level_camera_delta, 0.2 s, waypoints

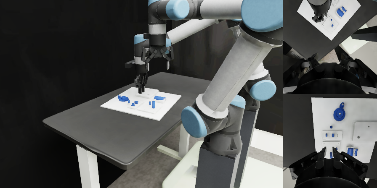R 1 409 1109, 1 100 0, 46 0 89, 24. L 74 239 931, 3 100 -3, 98 -2 22, 85. Camera 527, 0 37 93, 100 0 0

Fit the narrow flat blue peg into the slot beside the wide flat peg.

R516490498500500500499 L500500500
